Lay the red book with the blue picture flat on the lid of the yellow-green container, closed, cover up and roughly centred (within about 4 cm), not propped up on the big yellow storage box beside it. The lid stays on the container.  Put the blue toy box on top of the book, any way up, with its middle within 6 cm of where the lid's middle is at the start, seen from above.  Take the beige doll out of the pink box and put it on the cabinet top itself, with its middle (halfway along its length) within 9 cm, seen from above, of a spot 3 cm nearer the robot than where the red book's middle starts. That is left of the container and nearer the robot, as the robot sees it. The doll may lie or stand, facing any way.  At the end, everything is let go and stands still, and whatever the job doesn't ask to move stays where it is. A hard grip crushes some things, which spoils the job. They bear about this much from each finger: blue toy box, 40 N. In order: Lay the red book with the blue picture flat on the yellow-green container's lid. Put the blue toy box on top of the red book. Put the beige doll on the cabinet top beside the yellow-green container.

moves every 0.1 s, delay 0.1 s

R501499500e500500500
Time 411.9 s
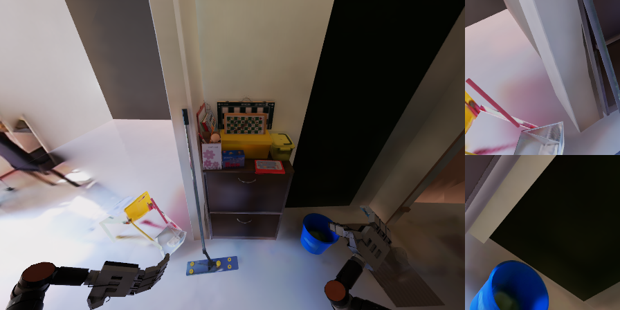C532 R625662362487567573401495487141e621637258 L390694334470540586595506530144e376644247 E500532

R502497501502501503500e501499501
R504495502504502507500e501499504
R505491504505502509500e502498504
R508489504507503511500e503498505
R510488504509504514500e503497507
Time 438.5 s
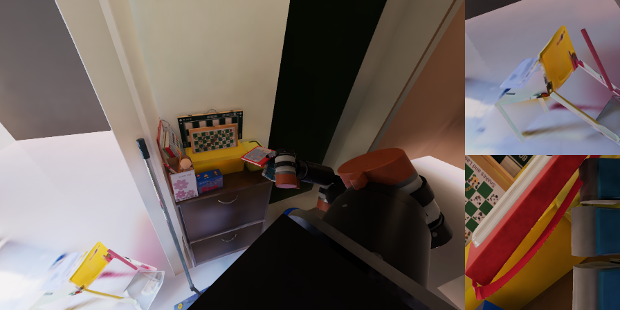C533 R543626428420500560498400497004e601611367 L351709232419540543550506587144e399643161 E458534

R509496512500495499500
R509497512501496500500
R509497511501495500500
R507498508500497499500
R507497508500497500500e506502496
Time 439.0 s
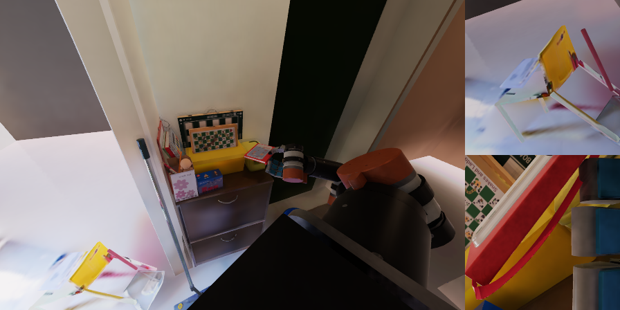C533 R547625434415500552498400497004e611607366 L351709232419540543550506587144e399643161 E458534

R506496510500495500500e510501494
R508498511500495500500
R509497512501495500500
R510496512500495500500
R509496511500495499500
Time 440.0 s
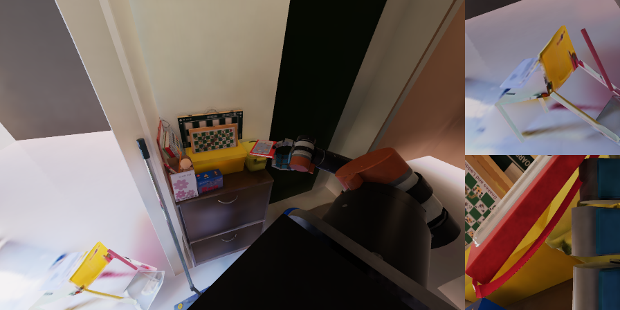C533 R553622445406501534498400496004e621603363 L351709232419540543550506587144e399643161 E458534

R509496511501496500500
R508497511500495500500
R506498508500497500500
R506497509501497500500
R506498511500495499500
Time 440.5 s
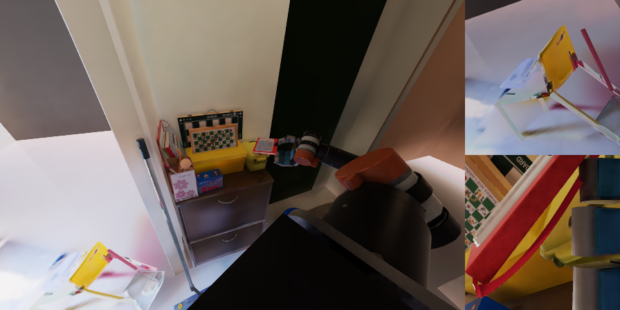C533 R557621450404501527498400495004e625600362 L351709232419540543550506587144e399643161 E458534

R507497513500495500500
R507496513500495500500
R508497513500495500500
R506497512501495500500
R502500511501496500500
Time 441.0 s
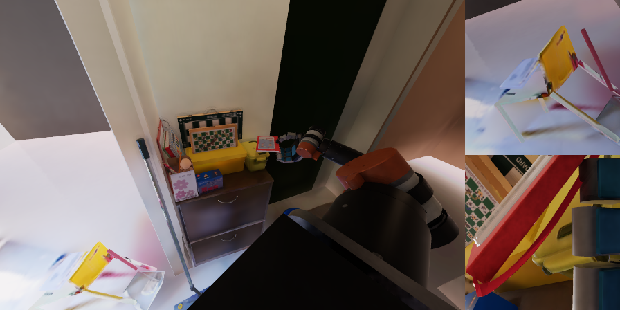C533 R560620457401502515498400494004e626597363 L351709232419540543550506587144e399643161 E458534

R499502513500496500500
R498503513500496500500
R498503513500497500500
R497503512500496500500
R497502511500496500500
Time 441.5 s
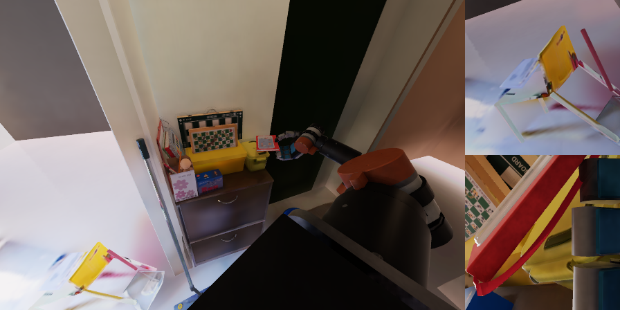C533 R559622464400502507498400494004e622598366 L351709232419540543550506587144e399643161 E458534

R496503510
R493504510500498500500
R492506510500497500500
R492506510500498501500
R492505509500498500500
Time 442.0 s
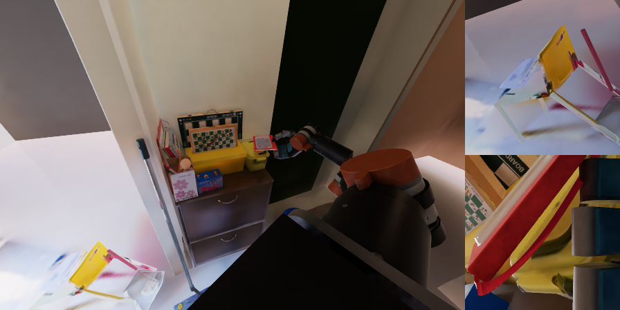C533 R556625469400502502498400494004e616598369 L351709232419540543550506587144e399643161 E458534

R493505509500498500500
R492505510501497500500
R494504508
R497507505
R496510504500499500500
